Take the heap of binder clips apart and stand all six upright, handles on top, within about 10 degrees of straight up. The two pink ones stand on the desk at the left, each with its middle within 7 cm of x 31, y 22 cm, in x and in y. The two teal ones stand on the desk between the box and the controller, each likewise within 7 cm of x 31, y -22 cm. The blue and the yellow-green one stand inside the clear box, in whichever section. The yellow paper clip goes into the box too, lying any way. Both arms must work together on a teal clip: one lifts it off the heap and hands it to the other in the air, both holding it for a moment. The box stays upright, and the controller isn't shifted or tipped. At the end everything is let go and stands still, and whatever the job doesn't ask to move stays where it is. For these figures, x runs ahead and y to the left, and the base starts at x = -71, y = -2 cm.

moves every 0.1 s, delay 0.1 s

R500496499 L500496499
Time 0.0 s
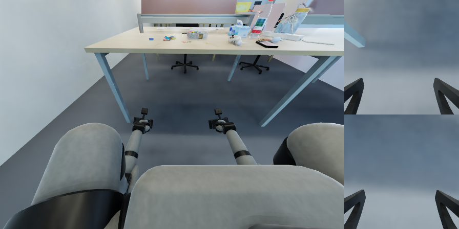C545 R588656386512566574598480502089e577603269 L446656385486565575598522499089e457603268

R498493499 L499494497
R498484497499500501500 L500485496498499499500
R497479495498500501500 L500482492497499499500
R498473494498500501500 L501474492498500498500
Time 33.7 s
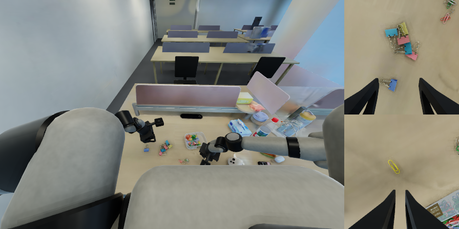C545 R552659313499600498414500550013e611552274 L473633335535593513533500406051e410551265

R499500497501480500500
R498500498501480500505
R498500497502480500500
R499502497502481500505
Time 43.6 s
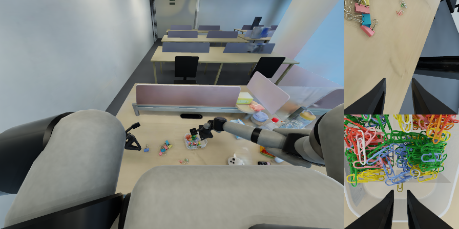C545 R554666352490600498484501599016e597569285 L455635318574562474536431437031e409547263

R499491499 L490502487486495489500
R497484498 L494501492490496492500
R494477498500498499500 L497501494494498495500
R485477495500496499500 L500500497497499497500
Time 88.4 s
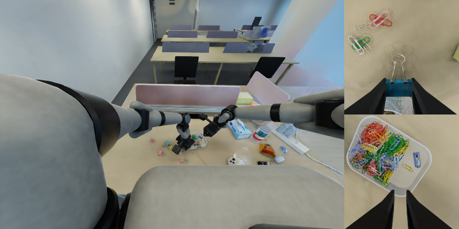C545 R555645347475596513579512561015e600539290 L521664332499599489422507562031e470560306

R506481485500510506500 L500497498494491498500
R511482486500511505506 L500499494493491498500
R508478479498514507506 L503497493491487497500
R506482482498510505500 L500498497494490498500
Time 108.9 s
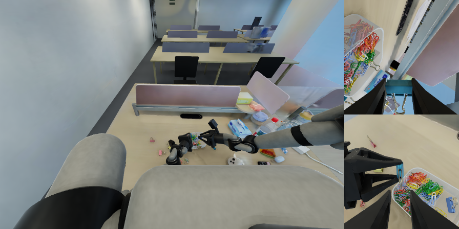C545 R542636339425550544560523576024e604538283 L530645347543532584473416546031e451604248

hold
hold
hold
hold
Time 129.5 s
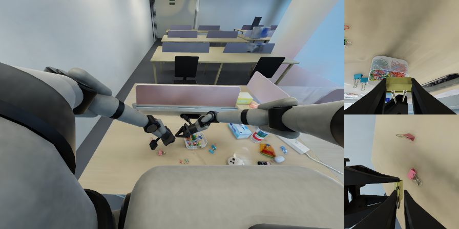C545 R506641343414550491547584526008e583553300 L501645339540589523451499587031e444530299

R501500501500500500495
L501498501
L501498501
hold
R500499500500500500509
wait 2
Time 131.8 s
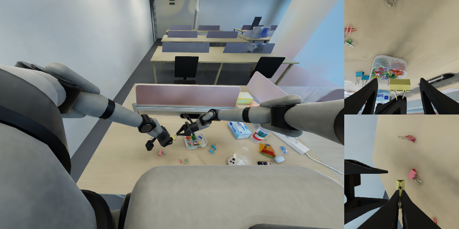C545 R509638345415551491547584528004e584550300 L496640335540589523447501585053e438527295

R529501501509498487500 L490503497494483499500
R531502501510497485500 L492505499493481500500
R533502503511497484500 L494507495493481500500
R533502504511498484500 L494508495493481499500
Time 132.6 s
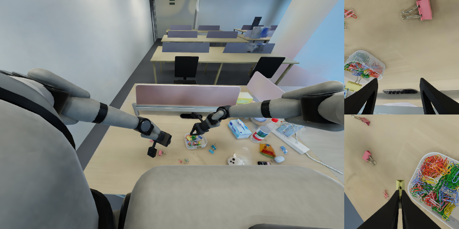C545 R531640346443582504572548551004e593538296 L491643334530592526413515547053e433529292

R534504499511497484500 L493507495492481499500
R532501502511497484500 L494506497493481499500
R531499503511497485500 L494506497493481499500
R528502502511498486500 L494507496493480499500
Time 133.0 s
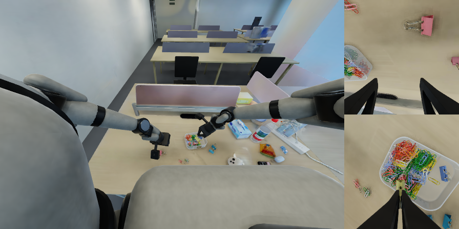C545 R544643345462591515577523559004e595534293 L489645333525594524404520521053e431531290

R527505501510498487500 L494507496493480499500
R520508500507498490500 L495507495493481499500
R515509501505499493500 L494507496493481499500
R508509502503499497500 L494507496492481499500
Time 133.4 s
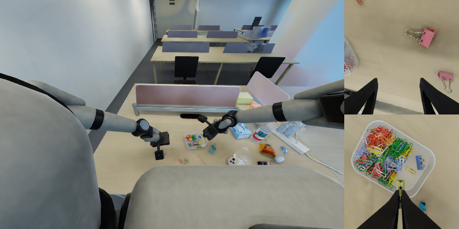C545 R553645345475594524578504563004e596533292 L488646333521595522403523496053e429533289

R504510498 L493507495492481499500
R502506499 L494507495493481500500
R499502500 L494508494493480500500
L495507495492480499500
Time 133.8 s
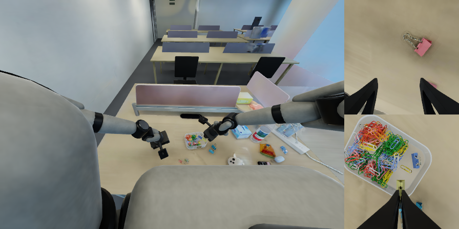C545 R555647345478594526577501563004e596535292 L486649332517597518409522465053e427536288

L493507495492481499500
L493507495493481499500
L494508493492481499500
L495508493492481499500
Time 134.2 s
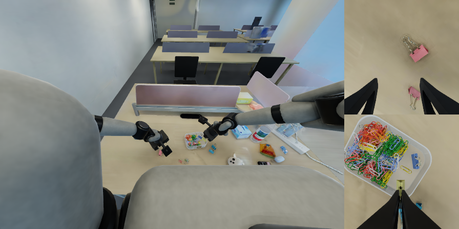C545 R555648346478594526577501564004e596535292 L484650332515598513423520440053e426539287

L494507494492481499500
L494507494492481499500
L494507493492481499500
L495507493492481499496e495512495
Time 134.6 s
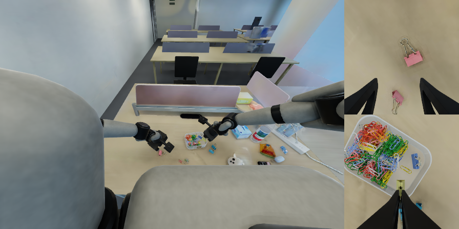C545 R555648346478594526577501564004e596535292 L482652331514599508442515420053e425542286

L495508492491481499500e496513495
L494509491491481499500
L494509491491481499500
L495509493492483499500
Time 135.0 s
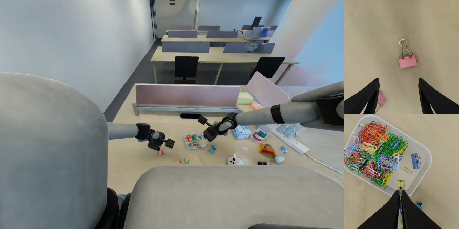C545 R555648346478594526577501564004e596535292 L481654331515599502467507406050e424546285

L496510494493485499500
L498513493495489499500
L499513494497494500500
Re496496503 L500512497498496500500
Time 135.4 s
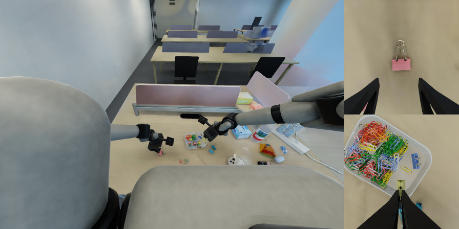C545 R555648346478594526577501564004e596535292 L480657329516599497483500401050e424550284

Re495496503 L501510499499497500500
R500498502 L500506499
R499496504 L500507497
L500508499
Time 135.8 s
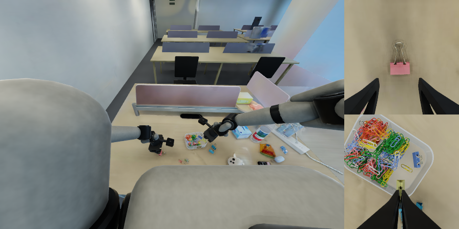C545 R555649345478594526577500564004e595534292 L480660329516599497486499401050e425552285

L500508499
L500505499
L500503500
L499502500
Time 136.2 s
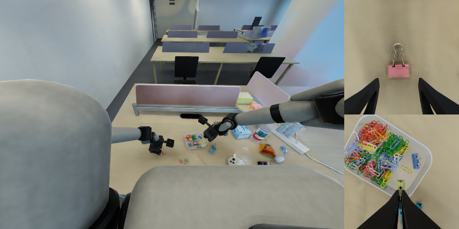C545 R555648345478594526577500564004e595534293 L480662328516599496486498401050e425553285

hold
hold
hold
hold
hold
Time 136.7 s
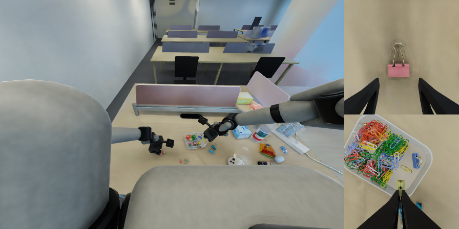C545 R555648345478594526577500564004e595534293 L480662328516599496487499401050e425554285

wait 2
R499501501500501500506
R499504501
R499510501
R499517500
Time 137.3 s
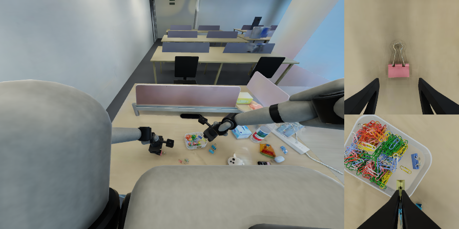C545 R555649346478594526577500563004e595535293 L480663328516599497487499401050e425554285

R499520499
R498517500
R498514500
R498509500
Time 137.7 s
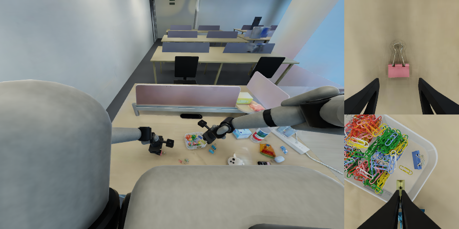C545 R555656346479594526578501562004e593540294 L480663328516599497487499401050e425554285

R497508500
R498507500
R498508500
R499508500
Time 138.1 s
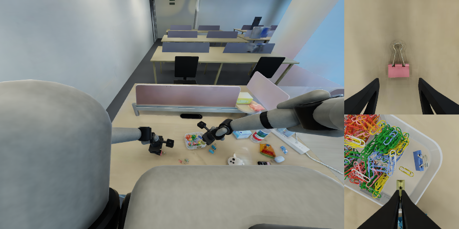C545 R555659346478594526578501562004e592542295 L480663328516599497487499401050e425554285

R499506500
R499504500
R498504501
R498503501
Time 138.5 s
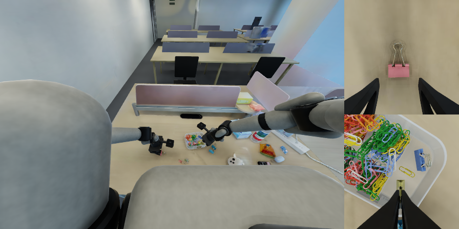C545 R555662346478594526578501563004e592544295 L480663328516599497487499401050e425554285

R498501499
hold
hold
hold
R499501499501499500514 L499498499500498498500
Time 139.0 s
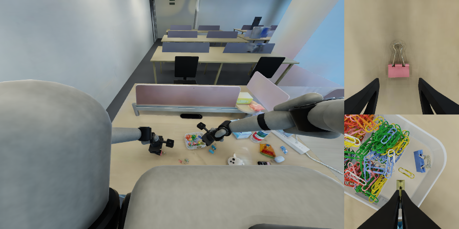C545 R555662346478594526578501562004e591545295 L480663328516599497487499401050e425554285

R499501499501499500513 L498497497500497496500
R501500499500500500508 L494494493500495492500
R502499501 L491491489500493489500
R501495501 L487489487500491486495
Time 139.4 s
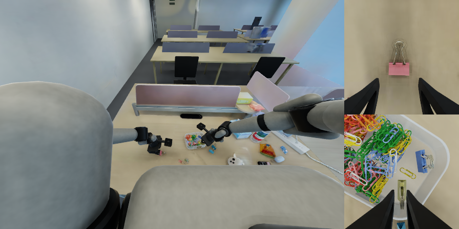C545 R555663346478594526577500563015e591545295 L479662328522598498491500400050e423553283

R500491501 L485489486499489485495
R497485500500499500500 L484489485499489485495
R495481499500498499500 L486488485500490485500
R485481496500495499500 L486488486500489484500
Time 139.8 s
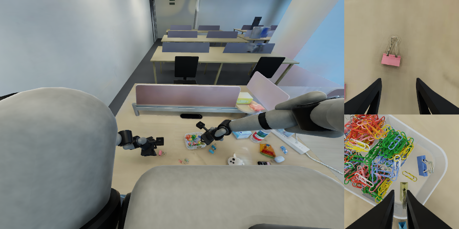C545 R552659346477594527576501565015e592543295 L474657324545589504507501400043e416548273

R476483492500492499500 L486488487500489484500
R469489490500490499500 L486490488500491487500
R464494491500489500500 L487492488499492489500
R463497491500489500500 L488493491500492490500
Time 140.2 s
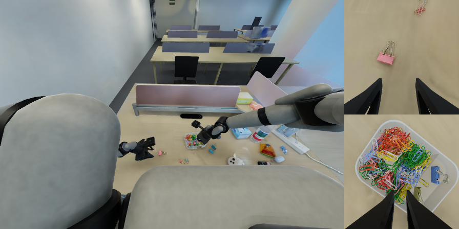C545 R545654344475594524571500571015e591539296 L471652319561579511518499402043e412545267

R465499490500489499500 L489492492500492490495
R465499490500488499500 L489492491500492490495
R464499490500488499500 L488492492500493491500
R463499490500489500500 L488493492500493490500
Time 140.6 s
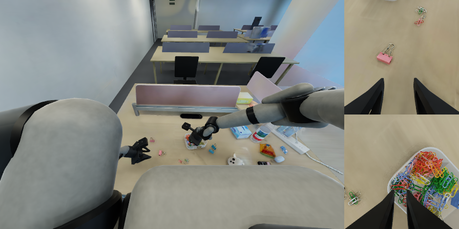C545 R529653340471594520558500582015e584541300 L468648316572567519530495405037e411543263

R463499489500489500500 L489492492500493489500
R465500489499489499500 L490493490499493490500
R465501489499488499500 L491492488499494490495
R464501490500488499500e483511506 L490491489499494489495
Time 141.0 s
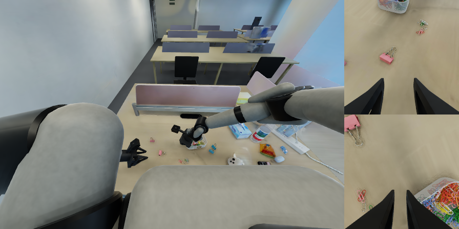C545 R516653337469594516546501589015e578542303 L464645314578557527538492408037e410544261

R466501490500489499500e484512505 L490492489499494490500
R464503487499489500500 L490492490499494490500
R463504488499489500500 L491491490500494489500
R465504490499489500500 L490493489500494490500
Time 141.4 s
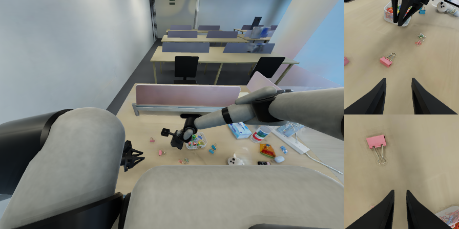C545 R500653333467594510530500596015e569546306 L460641311583543536546485413032e409545258

R469507490499490500533 L492493490499494490495
R474509492499492500533 L493493491499495491495
R480510492499494499519 L494494492500497493500
R486508494499495499500 L495496493500498496500
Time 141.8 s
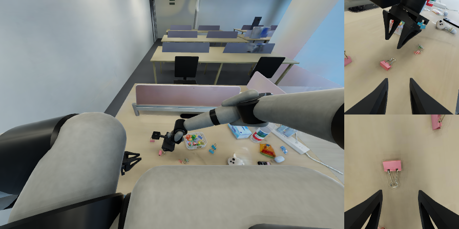C545 R488656330466594506518501598046e561550307 L457639309584532544551478417027e409547257

R490509495500496499500 L497497495500499497500
R494510497 L498496497500499497500
R495509496499498500500 L498497497
R495507497 L499497497500500498500
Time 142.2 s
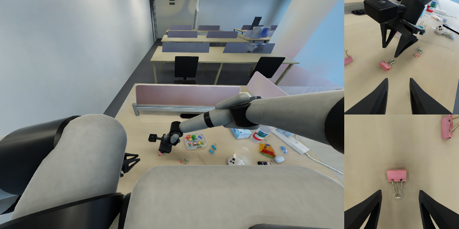C545 R484659329466594505514500599047e556552307 L456638308584528546553476418027e409548256

R496507498500498499500 L498497497
R496505497 L499498497
R496505497e499507498 L499497498
R498507499e500508498 L499497498
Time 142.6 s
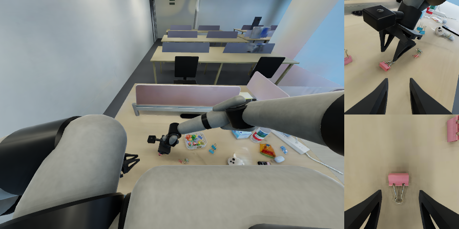C545 R483661329467594504512501599047e554554306 L456638307584527547553475419027e409548256

R500506499 L500497498
R502503500 L500498499
hold
hold
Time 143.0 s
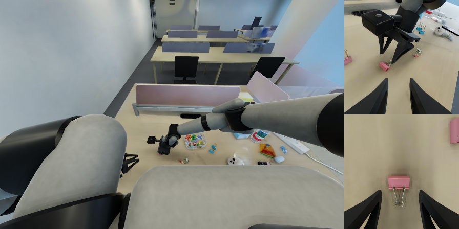C545 R482663328466594504512501599047e554557306 L455637307585527546552475418027e409547256

hold
hold
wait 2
R499502499
R497504499
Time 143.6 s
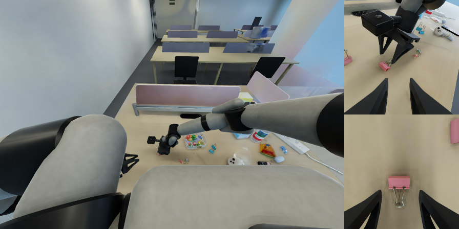C545 R482663329467594503512501599047e554557306 L455637307585527546552475418027e409547256

R495507499
R494509499
R495508499
R495507498
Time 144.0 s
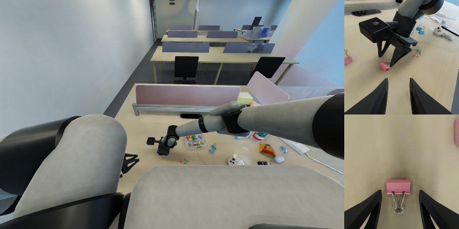C545 R481666329467595503512501599047e552559305 L455637307585527546552475418027e409547256

R496506499
R496506499
R497505499
R498505499
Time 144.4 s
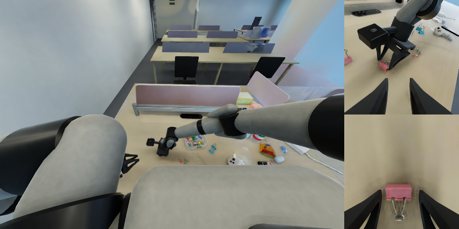C545 R480669329468595503512501599047e550561304 L455637307585527546552475418027e409547256

R497504499
R498502499
R498500499
R498499500500499501495
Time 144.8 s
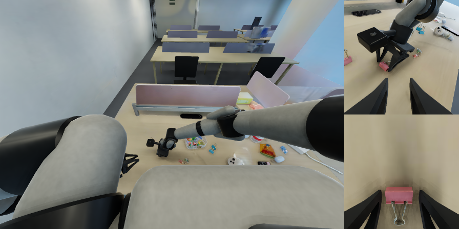C545 R480671328468595503512501599047e549562304 L455637307585527546552475418027e409547256

R499499500500499501495
R499499500500500501492
R500499500500500501492
R500499500500500500492
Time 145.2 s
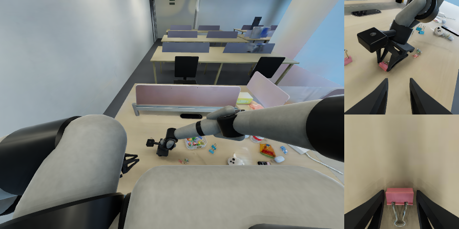C545 R479671328467594503511501599040e549562304 L455637307585527546552475418027e409547256

R500499500500500500492
R501500500500500500492
R501500500500500500492
R500500500500500500495
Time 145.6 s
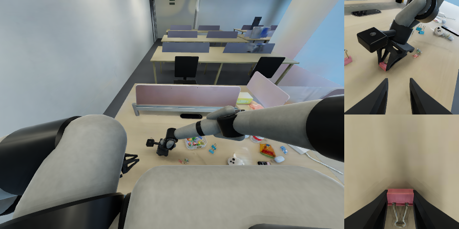C545 R479671328467594503511501599031e549562304 L455637307585527546552475418027e409547256

R500500500500500500495
R500499500500500500506
hold
hold
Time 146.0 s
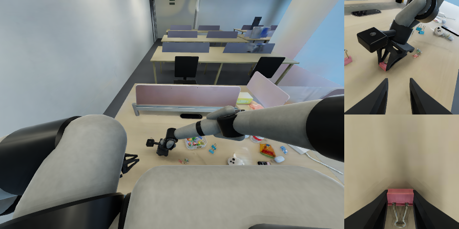C545 R479671328467594503511501599031e549562304 L455637307585527546552475418027e409547256

hold
R500497499
R500494500
R500488501499501501500
R500483503499503502500
R503484506497507504500
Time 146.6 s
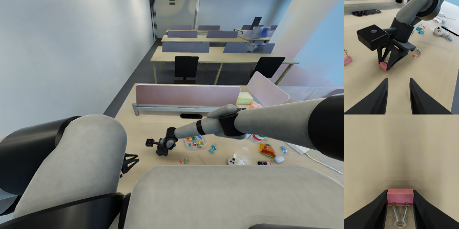C545 R478668328465594502511502599031e550561304 L455637307585527546552475418027e409547256

R504486508496510505500
R505490509494513507500
R503491509493515509500
R503492509492516510500
